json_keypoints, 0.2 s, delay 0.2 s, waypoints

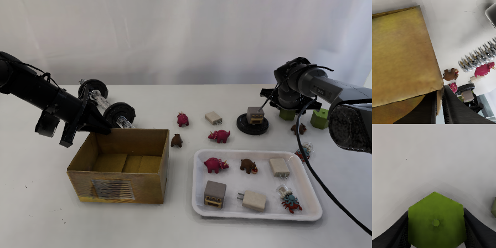R 631 -329 35, 53 -35 -77, -55 -84 1, 47. L 458 183 95, 17 -66 -73, 96 -5 27, 6. Camera -8 -16 457, 80 1 -60, 0 -100 -1
{"right": {"points": [567.7, -286.9, 127.5, 649.5, -300.9, 34.5, 612.8, -357.4, 35.1]}, "left": {"points": [437.8, 262.0, 182.7, 470.6, 182.1, 98.4, 445.9, 183.4, 91.5]}}

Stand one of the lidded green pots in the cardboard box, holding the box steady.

{"right": {"points": [567.3, -286.8, 133.3, 648.8, -301.2, 40.9, 615.5, -354.1, 40.9]}, "left": {"points": [437.3, 261.9, 183.5, 468.7, 182.3, 98.7, 448.4, 183.4, 92.8]}}
